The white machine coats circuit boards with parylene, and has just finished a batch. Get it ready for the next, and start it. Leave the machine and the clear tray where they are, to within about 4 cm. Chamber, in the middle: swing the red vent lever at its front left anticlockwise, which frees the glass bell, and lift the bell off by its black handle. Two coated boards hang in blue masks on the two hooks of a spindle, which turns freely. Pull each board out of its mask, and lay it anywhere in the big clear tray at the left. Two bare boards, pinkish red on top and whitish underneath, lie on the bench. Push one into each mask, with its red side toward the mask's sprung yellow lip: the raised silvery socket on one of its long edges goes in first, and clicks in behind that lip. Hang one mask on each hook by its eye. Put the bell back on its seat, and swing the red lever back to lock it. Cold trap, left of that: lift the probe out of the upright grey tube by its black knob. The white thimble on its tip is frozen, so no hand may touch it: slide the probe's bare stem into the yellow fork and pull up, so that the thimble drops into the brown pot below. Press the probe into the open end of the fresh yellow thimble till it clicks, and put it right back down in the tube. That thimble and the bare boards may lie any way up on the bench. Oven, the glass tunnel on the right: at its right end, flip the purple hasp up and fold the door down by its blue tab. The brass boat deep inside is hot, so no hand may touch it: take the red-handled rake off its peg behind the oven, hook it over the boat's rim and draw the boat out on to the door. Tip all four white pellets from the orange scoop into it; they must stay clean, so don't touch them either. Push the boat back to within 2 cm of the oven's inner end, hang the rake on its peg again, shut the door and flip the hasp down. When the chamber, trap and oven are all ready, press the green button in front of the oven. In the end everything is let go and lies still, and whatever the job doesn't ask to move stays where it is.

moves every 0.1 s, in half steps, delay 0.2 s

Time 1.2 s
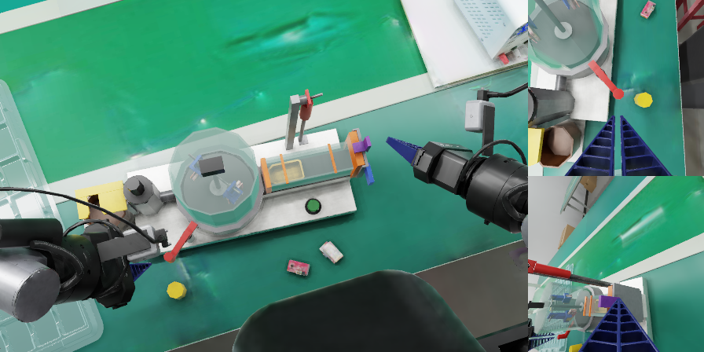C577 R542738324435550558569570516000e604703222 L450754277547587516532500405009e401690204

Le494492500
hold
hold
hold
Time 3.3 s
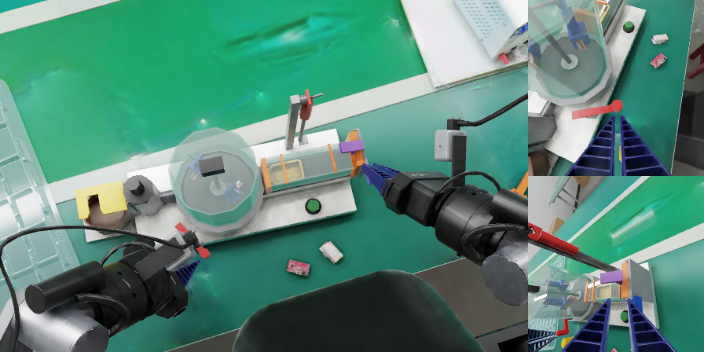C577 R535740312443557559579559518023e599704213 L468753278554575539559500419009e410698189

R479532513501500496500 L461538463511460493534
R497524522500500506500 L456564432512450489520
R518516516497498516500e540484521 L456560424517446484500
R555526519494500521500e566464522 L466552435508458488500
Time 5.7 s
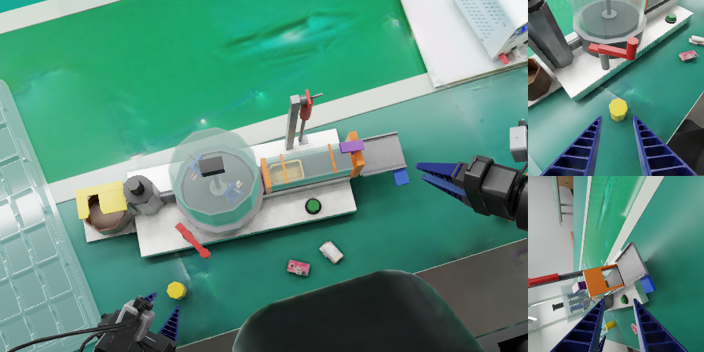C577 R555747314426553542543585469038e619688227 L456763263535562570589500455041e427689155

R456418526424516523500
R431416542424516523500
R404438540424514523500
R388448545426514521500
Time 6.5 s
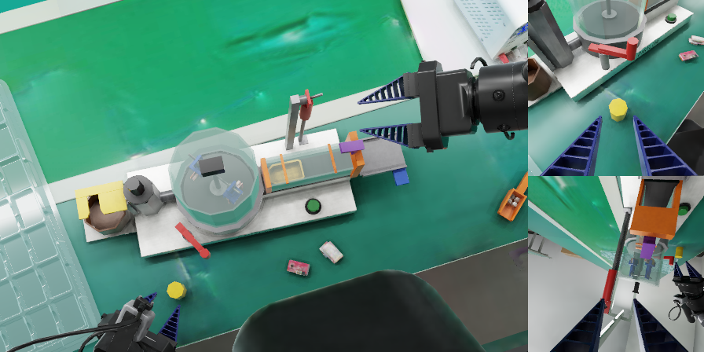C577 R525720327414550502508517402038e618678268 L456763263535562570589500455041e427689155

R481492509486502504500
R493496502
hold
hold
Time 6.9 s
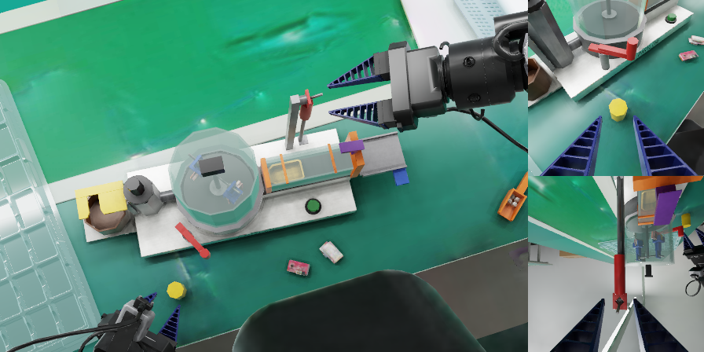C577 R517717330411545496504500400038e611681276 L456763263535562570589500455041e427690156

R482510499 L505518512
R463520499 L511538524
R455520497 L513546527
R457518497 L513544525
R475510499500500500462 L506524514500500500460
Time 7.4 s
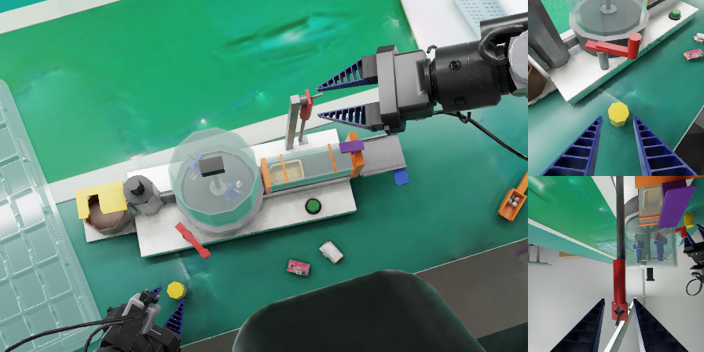C577 R512720330411545496504499400038e609682277 L458768266535562570589500455041e428694158

R492500498500500500462 L501506504502500501460
R499498502502500499477 L498500501502500501474
R500498500502500501485 L498502499500500500474
R498498499500500500485 L498502499500500500474
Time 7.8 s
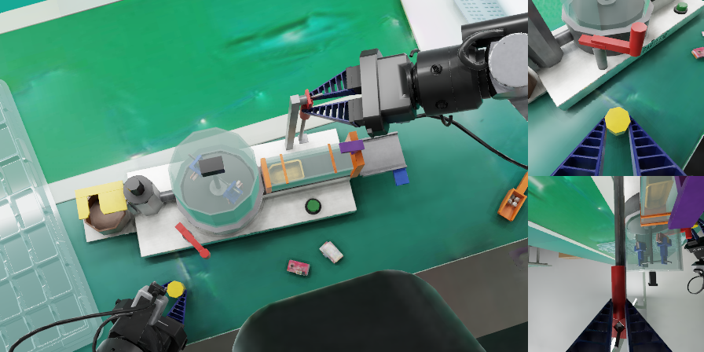C577 R508722330411545496504499400017e607684278 L459772268535561571589500455027e430698161

R500498500500500500485
R508490502 L498478499
R517484505 L498456499
R534480511 L493468508488504517490
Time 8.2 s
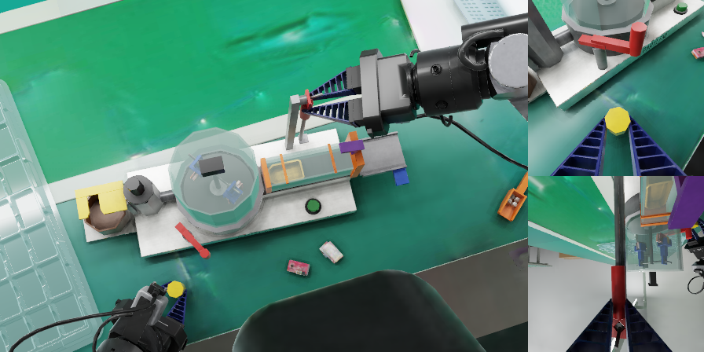C577 R508722329411545496504499400017e608684278 L459772268536561570589500454027e430698161

R548482515499504502490 L488494513476510537490
R576490525489524522490 L491498529467520553490
R599498532482544538490 L498506533457528564490
R619516536471556546490 L509486519449536564490e491578692
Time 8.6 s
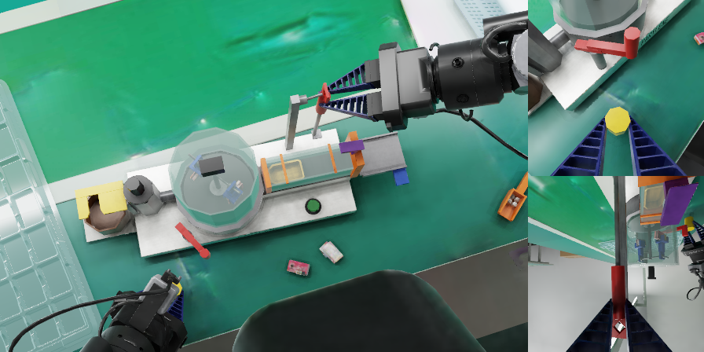C577 R515717332409541499501498400017e610683275 L458770268526577558584511447027e435703166

R626510541469560553490 L511470499441540563490e492552717
R634526535459560550490 L504472489435544562490e380446808
R635536529452556548490 L503480484430546558490e377366845
R632544526447552549490 L455502484439540561490e432360783
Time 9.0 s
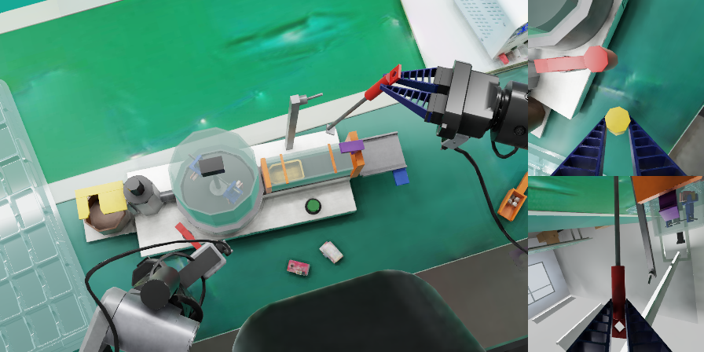C577 R539719339405510531468471410016e613694256 L461769269503597523562516423027e433713199

R631550523445548550490 L431512492449528558490e495392701
R611568507438544546490 L441522509476512539490e514440603
R593582491430538543490 L480532511496500511490
R564598469426528544490 L496520499499498502516
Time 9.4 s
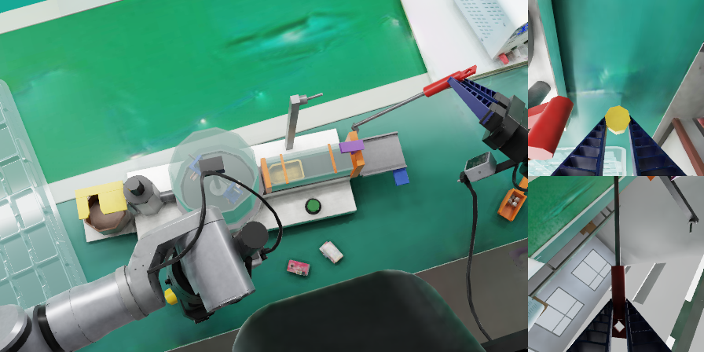C577 R565728344422497563460426447016e611700242 L460770266477597490539500408027e423698242

R541608456424522544490e494502450 L498506499500498500516
R521588460440516532490e491504460 L504482501500498500513e491466529
R518554476459514523490 L508462502e490452539
R475526480479506513490 L503444511506500495500
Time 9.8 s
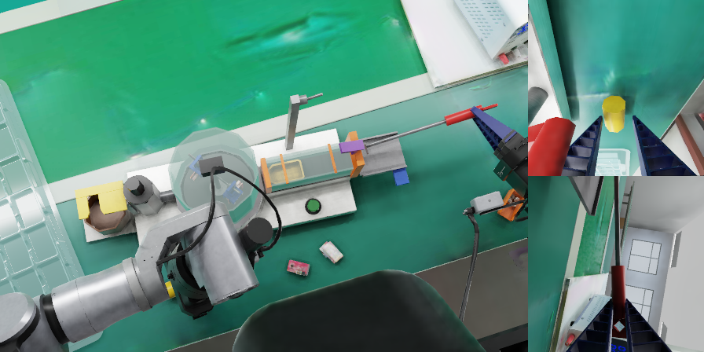C577 R577750338435514575483402503016e611700232 L459773266475596489539500408041e423696245

R437510479493500502490 L505438506507500490500
R412496479 L497462503516498467500
R410494479e466520460 L490490499523498444500e374444399
R428496482e468518469 L478504489526498435500e367432348
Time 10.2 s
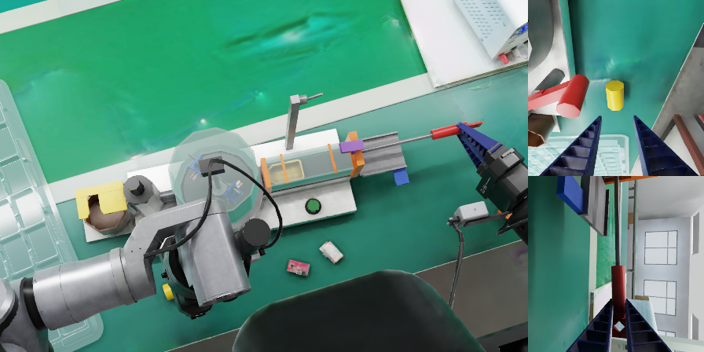C577 R571755333438520575491402518016e609700226 L460763267482598493538500408042e417687245

R456492493 L481502488529498432500
R480496496 L478504483526496437500
R492498498 L476504489524496442500
L475506494516494461500
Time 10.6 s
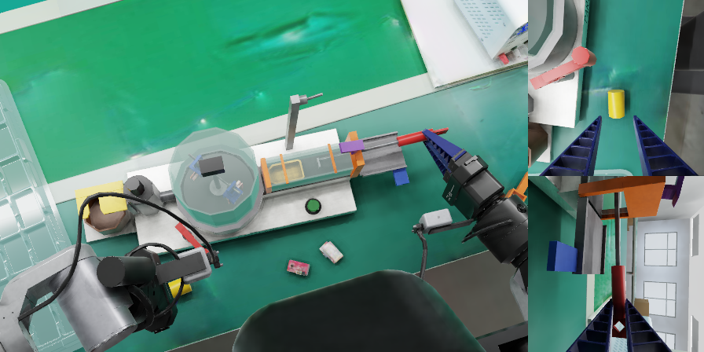C577 R558755330437520575491402518016e604703221 L458763266531594513538500407042e394675219

L475508499508494480500
L490504499503498490500
L490504499
hold
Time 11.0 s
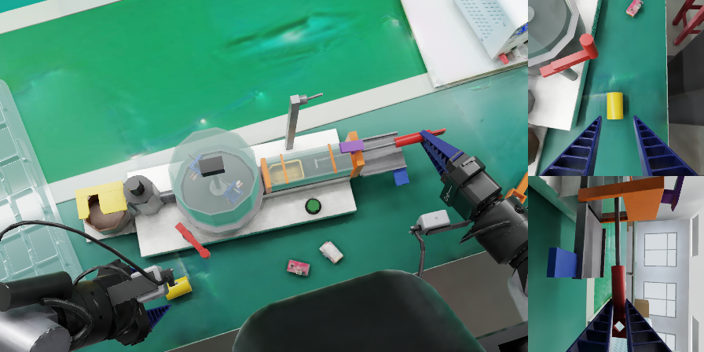C577 R558755330437520575491402518016e604703221 L455764265554581523539500408042e390667205

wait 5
R498492493 L505512504
R496486486 L512526508
R484488485 L520538510
R475492486 L519546512499500498500
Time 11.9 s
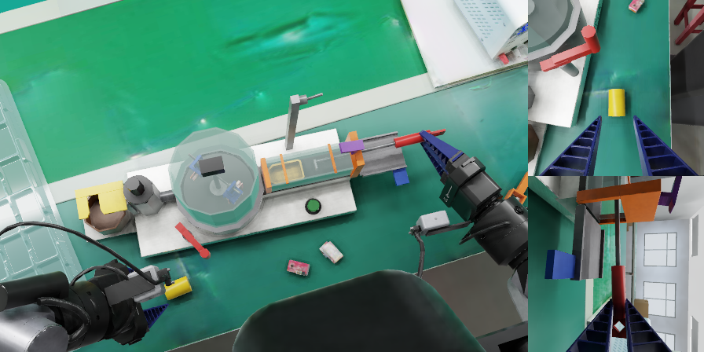C577 R557754329437519575491402518016e604703220 L454766265554581523539501408042e391668205

R464496487 L518538510
R460500488 L512528508
R471506491501500496490 L507514504500500500460
R485512495502500492490 L504504501500500500460
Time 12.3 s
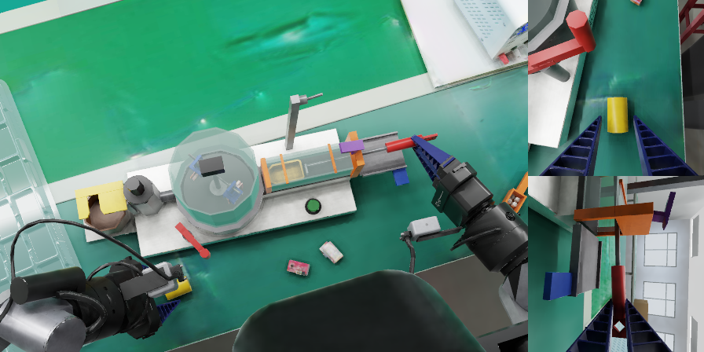C577 R552752327438520575490402518016e603702217 L458774267554581523539500408042e393676207

R494510498 L504478501500498500473
R497504497 L502456501500496500476
R512502502 L505456504485476493476
R525502506 L510466501470454489476
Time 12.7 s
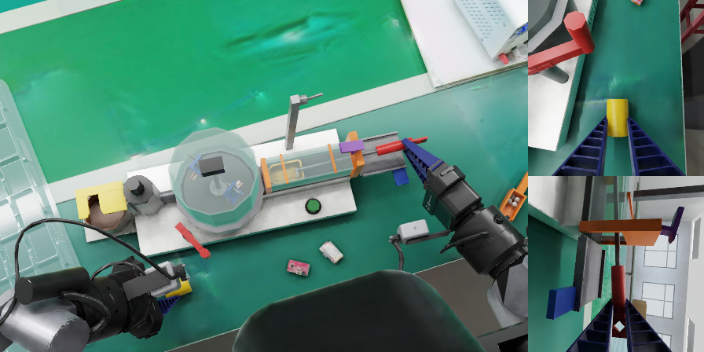C577 R550754326438521576487402516016e602703216 L458772267554581523539500408026e393676208

R545502512 L513474500457434483490
R553502512 L513480500448422480490
R566502516 L513486498446418479490
R576502519 L516486501446416479490
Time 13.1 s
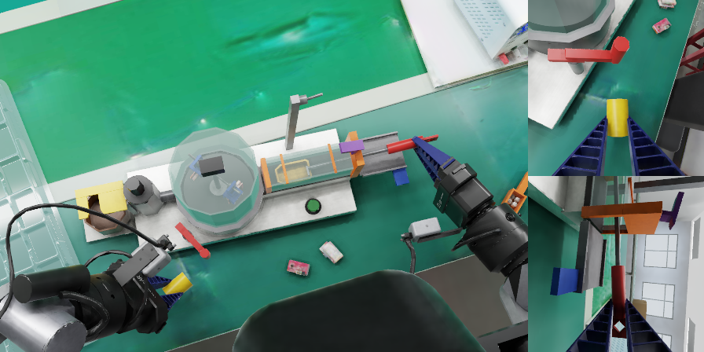C577 R556754328438521576487402516016e604702217 L460766267553582523570473434026e392673207

R581502521 L516490501446416479490
R580502520 L516492503448416478490e508524488
R580502520 L516494503448414478490e510528482
R580502520 L514496502446414479490
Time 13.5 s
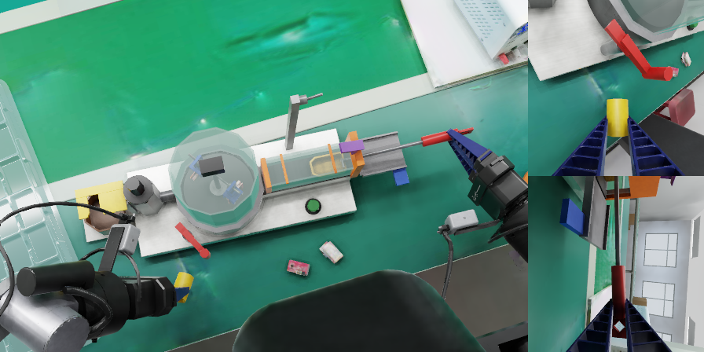C577 R570754331438521575487402516016e608700222 L462764267551583522584447505026e393675206

R566502516 L516498503448416480490
R553502512 L516502503448414480490
R539502510 L516504501448414478490
R534502511 L514506502450414478490
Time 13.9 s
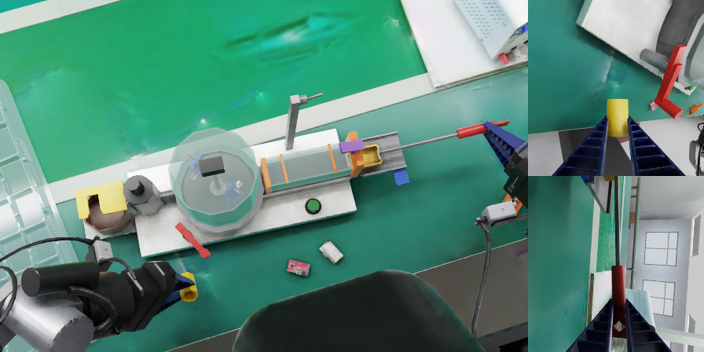C577 R584754334438521575487402516016e612698228 L465763267550584521548453574026e395679203

R515482505 L514508502450416480490e522540475
R498462501 L516506501451418481490e527544473
R467438513524492489490 L512510502467440486490
R448426526549484475490 L508518500480464492490
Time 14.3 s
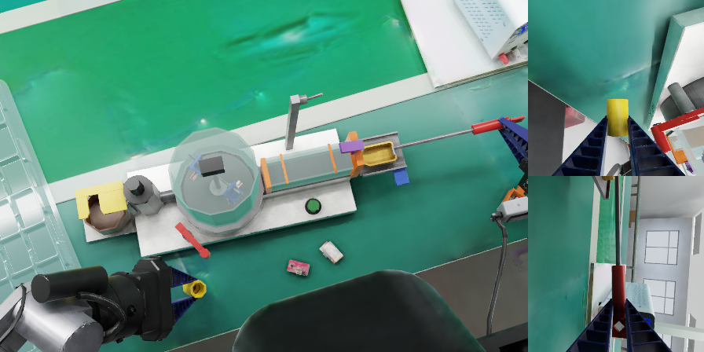C577 R589752336438521576487402517016e612698231 L467765268549585520484486598026e398685200

R427414540571478465490e458546529 L503526503489482496490
R414406547584474459490e453548557 L503530503496494499490
R401416530577466459490 L502520501500498500518
R386432509570458455490 L502506501501500498518
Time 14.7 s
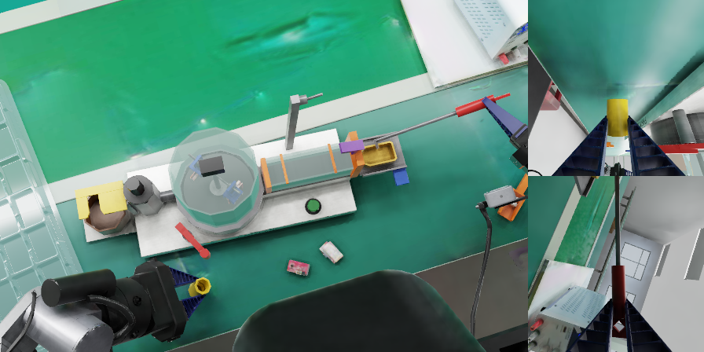C577 R576736341431505572465410473016e609701233 L468770268549585520461500592026e401690198

R373444490565452451490 L495480496500502500514
R364450481560448449490 L487460494
R363460470550442446490 L484434499508510500500
R362470464544438445490 L484418499516522503500
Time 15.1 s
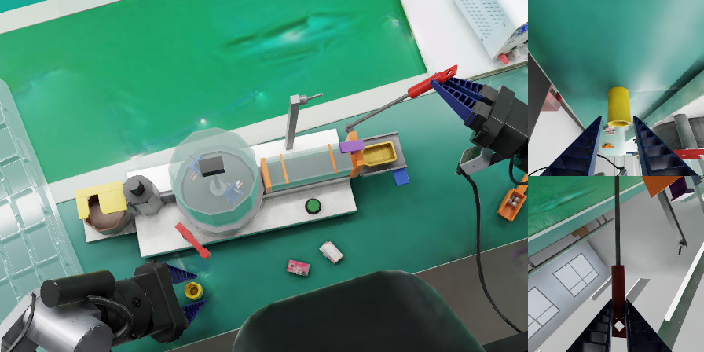C577 R552723341412502547458453423016e606703247 L467769267549585520462500592042e400689197

R371482463535438448490 L492414512534554511500
R378486462528440450490 L504416520548578513500e483466520
R415492472520456462490 L505422525552582514500e489476522
R445492481513472479490 L503426524554580515500
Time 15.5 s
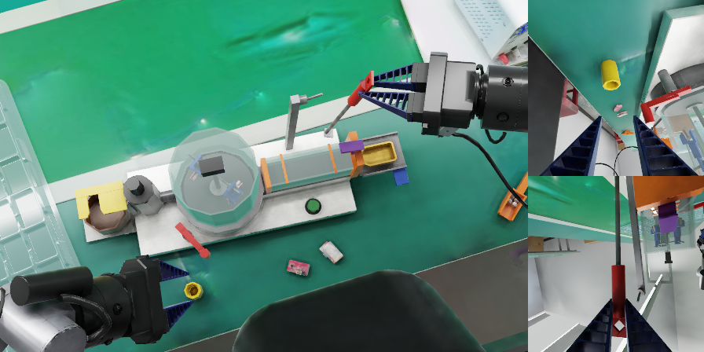C577 R525719335406532510487492401016e609695264 L465753267551583520491481598042e395679198

R476502490504488489490 L505428525556580515500
R491498495 L506434523554580515500
L506440521556578515500
L506446523558576516500
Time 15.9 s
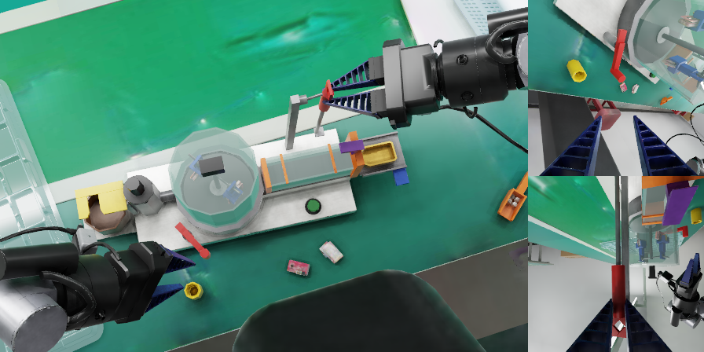C577 R515718332411545497503500400016e606689275 L467738271556581521550448569042e392674203

L510454516559578514500e501506517
L513458512559578514500e504512514
L514466510559574514500
L515472511561574512500
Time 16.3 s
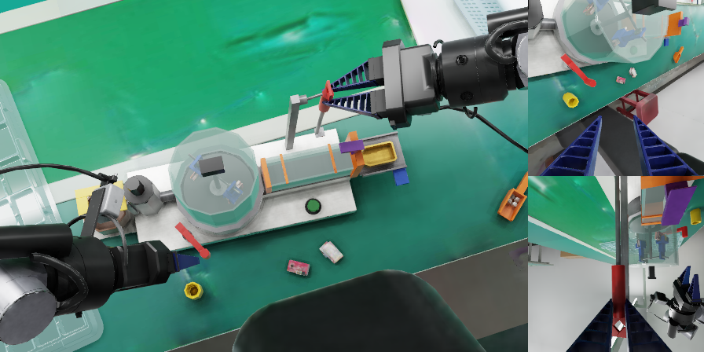C577 R515718331411545497504500400016e606689275 L468727275559578521580439501042e392672207

L514480510561574512500
L513484512562574515500
L511490518560570514500
L509494524559566512500
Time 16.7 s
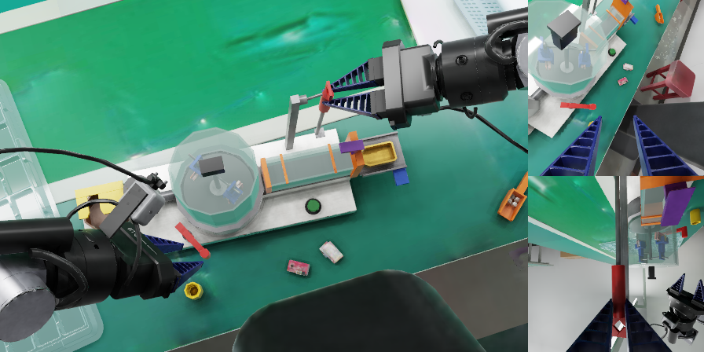C577 R515718331411545497504500400016e606689275 L470723276563575521565464433042e393674209

L505492560540546506500
L501488592520530502500e530532587
L498486610510518501500
L496486616502510499500
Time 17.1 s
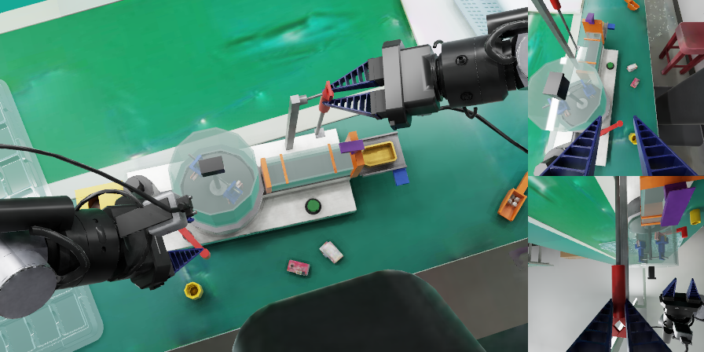C577 R515718331411545497504500400016e606689275 L472721285567572520531498405042e395678216

L497490585
L498494554498502499500
L500498521
L502498507
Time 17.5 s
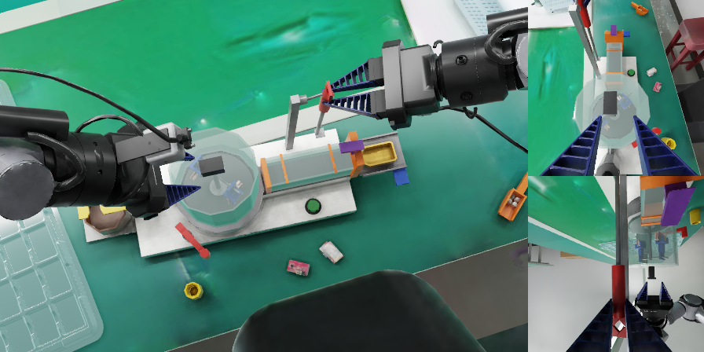C577 R515718331411545497504500400016e606689275 L471719305568571517523500403042e402680234

hold
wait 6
R492504498 L512516502
R483506495 L525532506
R473508492 L530538505
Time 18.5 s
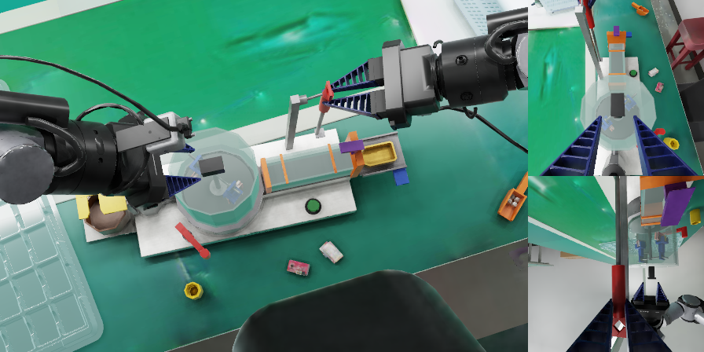C577 R515718331411545497503500400016e606689275 L471719307569571516523500403042e404680237

R469508491 L525534506
R475510492 L514520502500498500460
R481510494 L502506501500498500460
R488506498500500500523 L498482499500500500474
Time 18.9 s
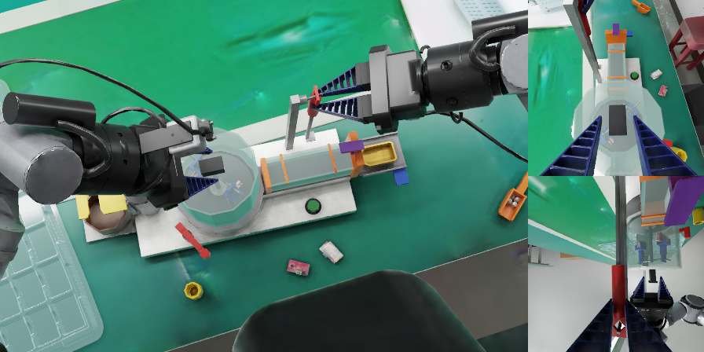C577 R510720330411546497503500400016e605690275 L477726308569571516522500402034e407683238

R494500498499500502523 L498464501500498500482
R521488500501498502517 L499418504501498498482
R544478501 L501384504501498498481
R580488493505492491500 L499364510
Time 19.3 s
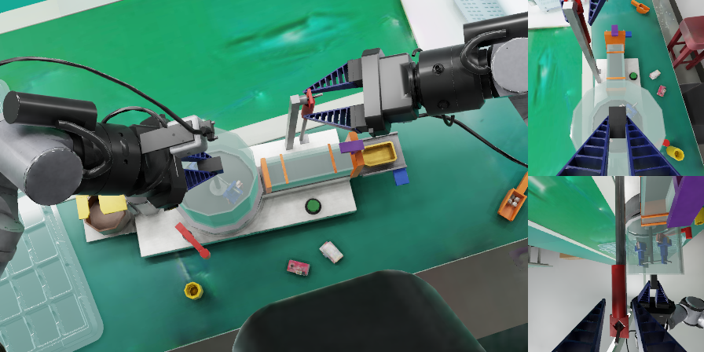C577 R509721329411545496504500400037e605690275 L477722307568572515522499402020e406681239

R603504477510480482500 L497364510e502450534
R621524466514470475500 L479404535504482499490e502466520
R629538456516462469500 L466444556503468497490
R632550459516462469500 L432484586500448500490
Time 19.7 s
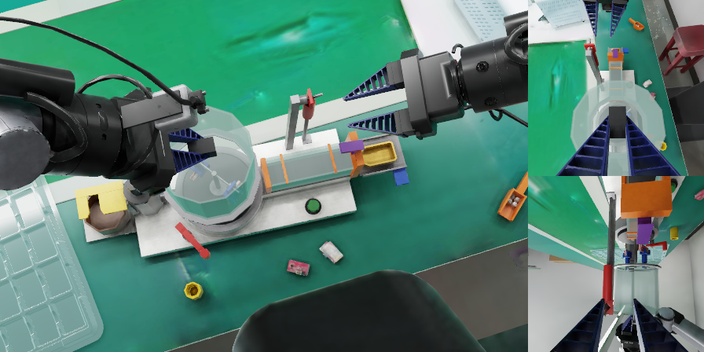C577 R526720325416553489516505401038e610684274 L476697309568572517524499403020e405672244

R628556466515464471500 L413498612502434499490
R627568476513468472500 L406510615502430499490
R624576486512468474500 L412518609501434498490
R622580491512470474500 L427540588501448498490
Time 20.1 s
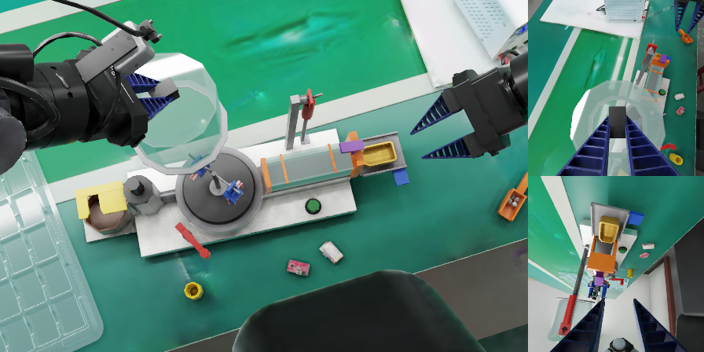C577 R554731317436572475545510411038e615677275 L461695328556571542560500420020e404669244

R619580495512472474500 L443560570501460498490
R621582493511470476500e495488515 L460600540501478498490e520554496
R621582493511470476500e493490515 L472624523501490498490e521568486
R619580493510474474500 L480634511
